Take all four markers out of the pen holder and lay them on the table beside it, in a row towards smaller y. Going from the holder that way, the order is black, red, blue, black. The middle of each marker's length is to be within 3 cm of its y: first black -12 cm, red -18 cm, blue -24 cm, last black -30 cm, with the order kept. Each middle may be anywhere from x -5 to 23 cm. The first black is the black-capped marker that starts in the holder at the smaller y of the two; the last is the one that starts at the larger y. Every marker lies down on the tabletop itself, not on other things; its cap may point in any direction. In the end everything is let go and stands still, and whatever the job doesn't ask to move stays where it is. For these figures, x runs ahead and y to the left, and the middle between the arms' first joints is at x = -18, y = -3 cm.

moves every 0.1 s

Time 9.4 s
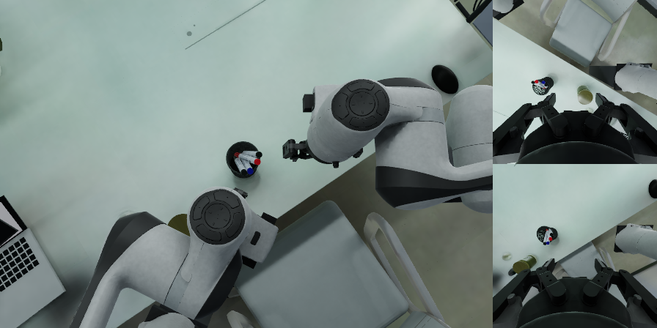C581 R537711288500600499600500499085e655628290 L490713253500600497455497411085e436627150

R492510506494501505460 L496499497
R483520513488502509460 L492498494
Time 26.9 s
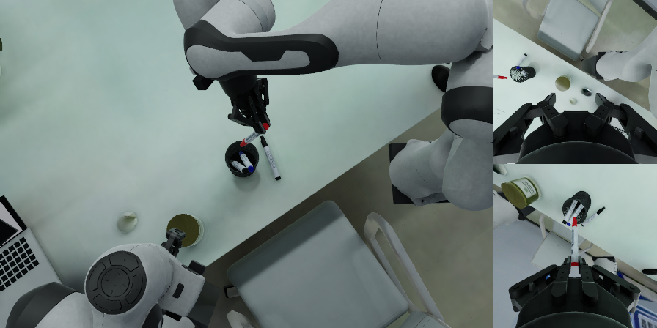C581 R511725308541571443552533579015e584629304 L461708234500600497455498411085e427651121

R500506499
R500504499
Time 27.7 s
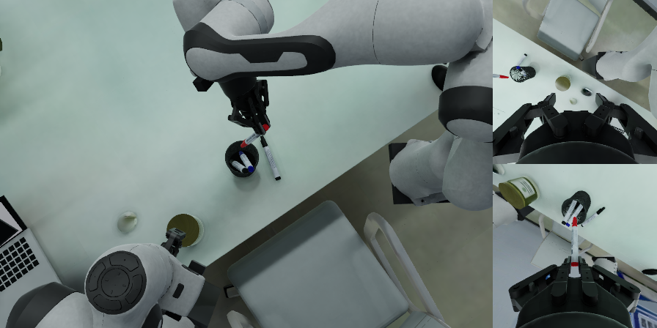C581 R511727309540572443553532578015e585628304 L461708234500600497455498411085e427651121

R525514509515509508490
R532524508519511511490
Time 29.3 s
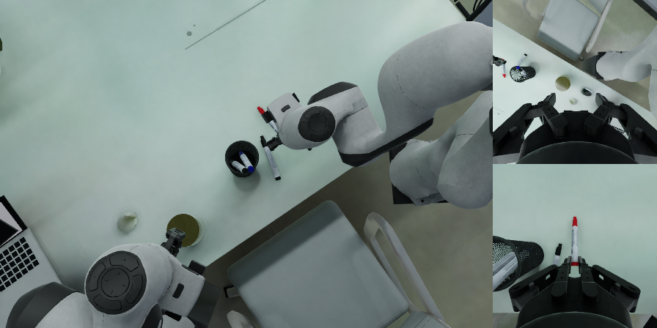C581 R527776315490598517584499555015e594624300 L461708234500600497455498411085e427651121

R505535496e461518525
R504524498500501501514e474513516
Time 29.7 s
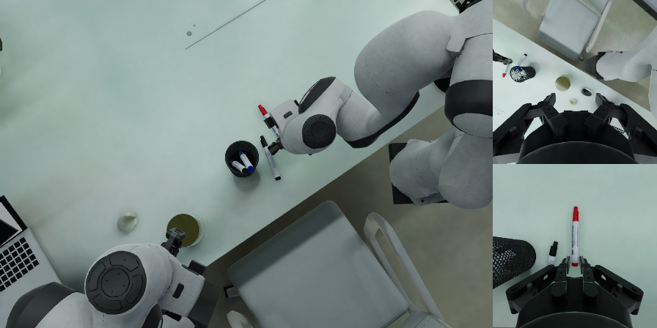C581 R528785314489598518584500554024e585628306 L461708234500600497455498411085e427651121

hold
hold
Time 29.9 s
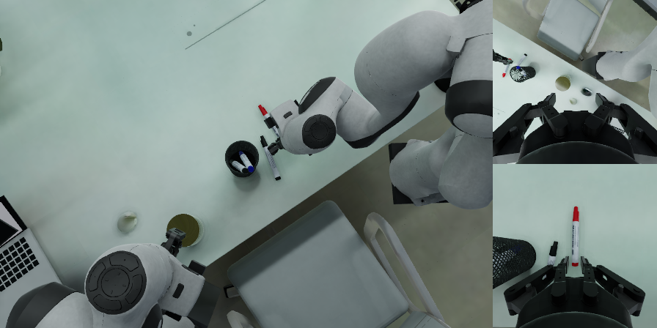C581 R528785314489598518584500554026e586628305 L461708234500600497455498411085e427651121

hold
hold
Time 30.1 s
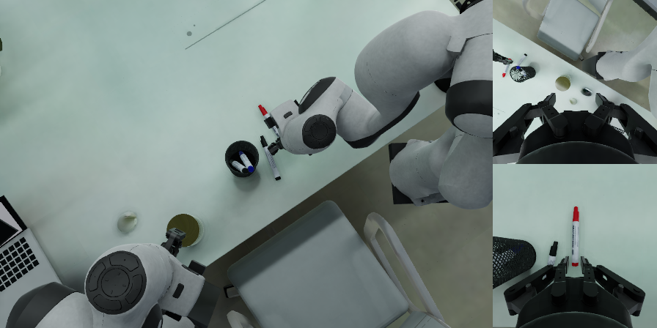C581 R528785314489598518584500554026e586628305 L461708234500600497455498411085e427651121

hold
hold
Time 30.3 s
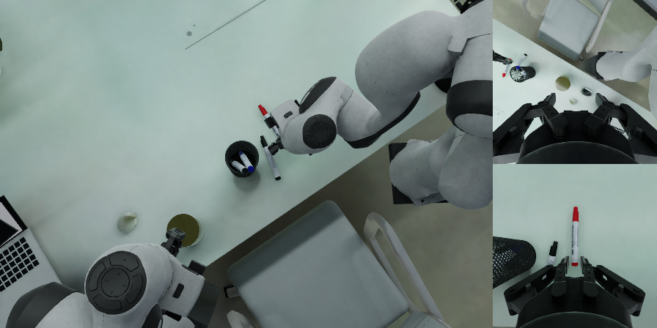C581 R528784314489598518584500554026e586628305 L461708234500600497455498411085e427651121

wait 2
R499484499501497499500
R499469498501495498500
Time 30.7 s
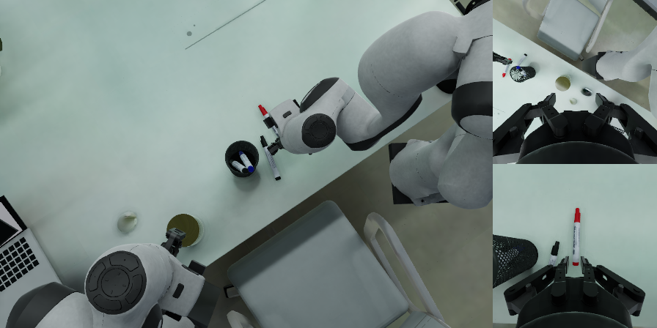C581 R527781314489598518582499557026e590626303 L461708234500600497455498411085e427651121

R498451495503489494500
R497447491503484490500
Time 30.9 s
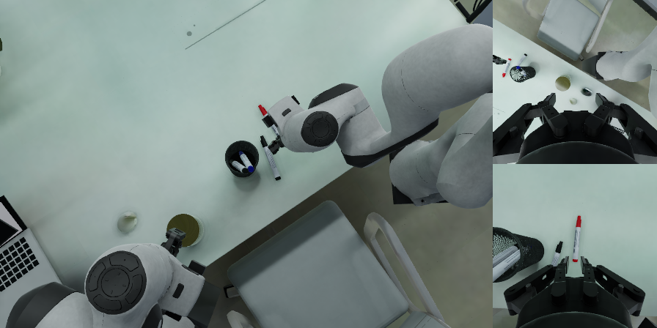C581 R527772314491598520578495562026e599622296 L461708234500600497455498411085e427651121

R489444485503481487500e550489461
R483438480503479487500e547493469
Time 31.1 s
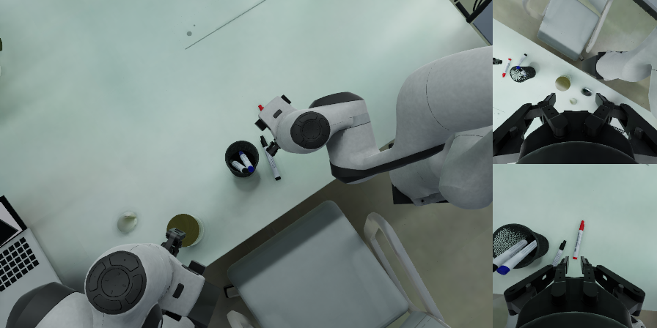C581 R524762312496598521568487572026e608620289 L461708234500600497455498411085e427651121

R478440472503479487500e532497480
R475453472503482488500
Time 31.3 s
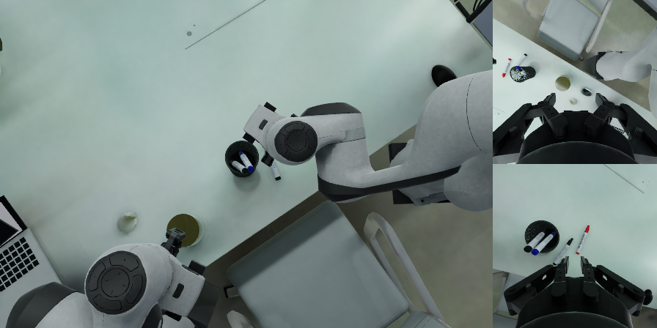C581 R520748305501597524554479581026e615620284 L461708234500600497455498411085e427651121

R470471474503484489500
R465475470502484489500
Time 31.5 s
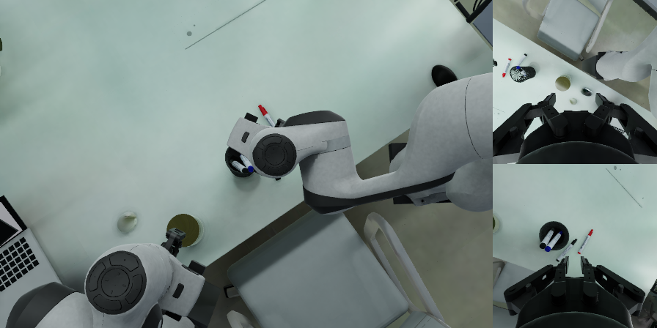C581 R513743300505596526542474587026e611620285 L461708234500600497455498411085e427651121

R462484464503483489500
R461494464504483490500
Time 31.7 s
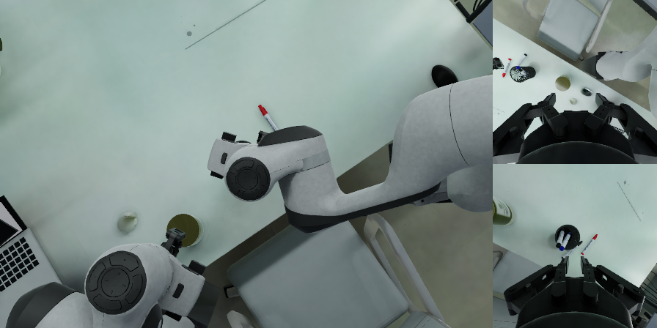C581 R506739292509595529527470591026e604621286 L461708234500600497455498411085e427651121

R467513474504486492500
R475523483503488492500
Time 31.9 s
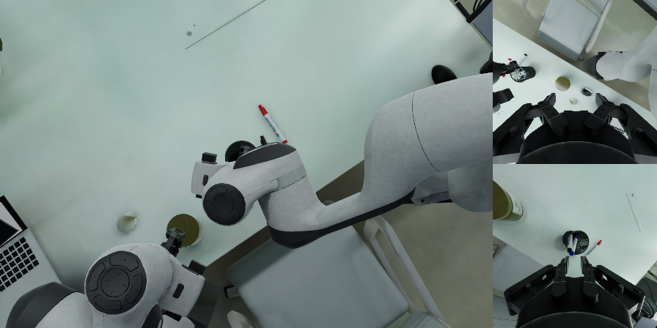C581 R500743287512594532516467593026e594623287 L461708234500600497455498411085e427651121

R487525495503491494500
R492522500502493496500
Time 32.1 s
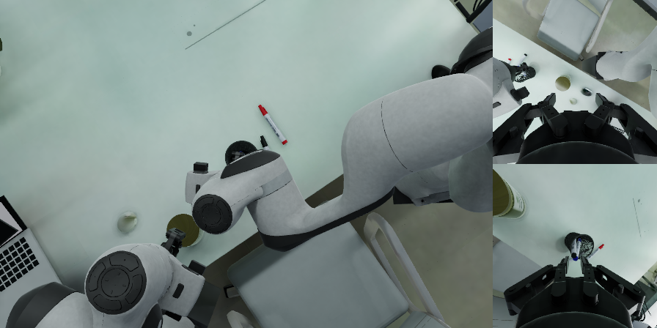C581 R497748286514593534508465593026e588626288 L461708234500600497455498411085e427651121

R498510502502496499500
R498503500
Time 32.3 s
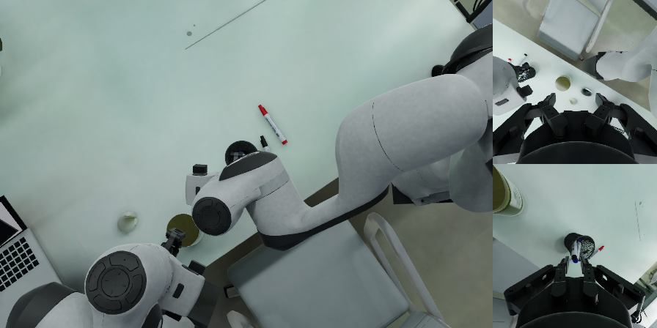C581 R497750286514593535506464593026e586626289 L461708234500600497455498411085e427651121

R498499500
hold
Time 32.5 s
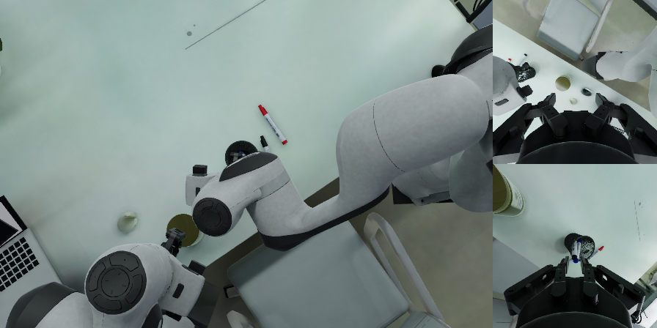C581 R497750286514593535506464593026e586626289 L461708234500600497455498411085e427651121

hold
hold
hold
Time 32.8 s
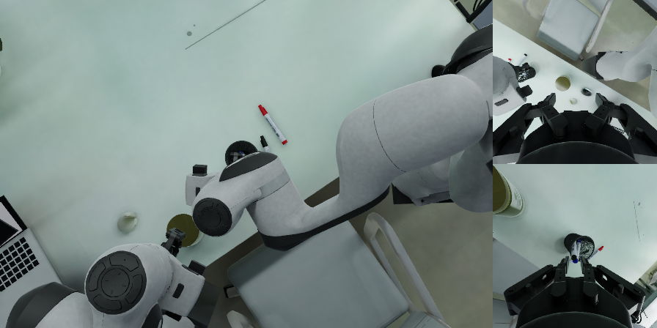C581 R497750286514593535506464593026e586626289 L461708234500600497455498411085e427651121

hold
hold
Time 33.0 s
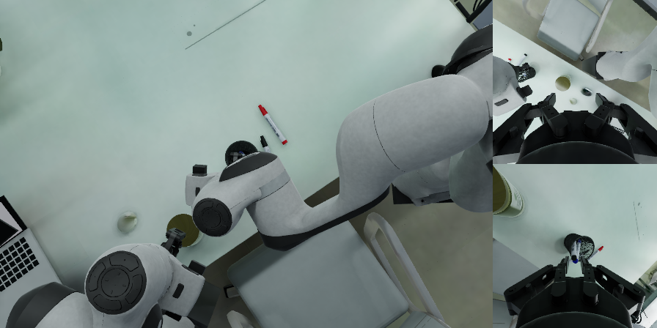C581 R497750286514593535506464593026e586626289 L461708234500600497455498411085e427651121

R499509502500498499500
R499518504501496498500
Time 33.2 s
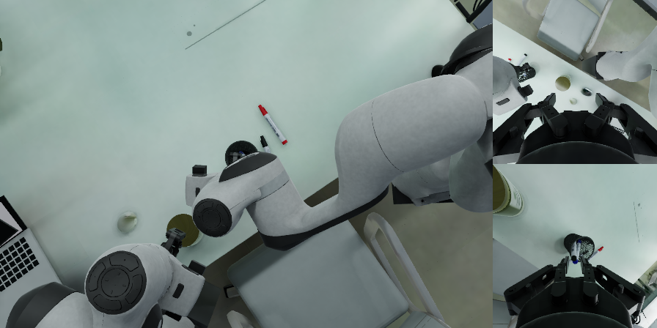C581 R497752286514592536504463593026e585627289 L461708234500600497455498411085e427651121

R499522506502495498500
R500518506502495498500
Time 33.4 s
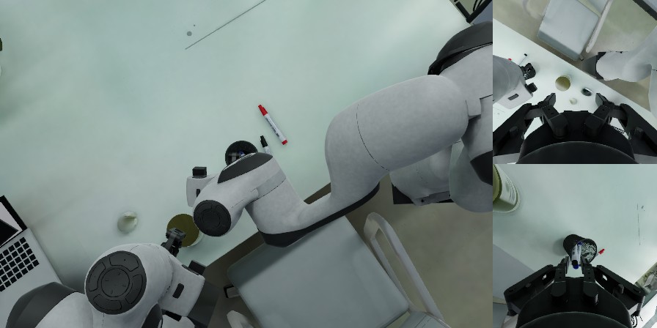C581 R497756288514591538500462592026e582628290 L461708234500600497455498411085e427651121

R500509504501497499500
R501506502
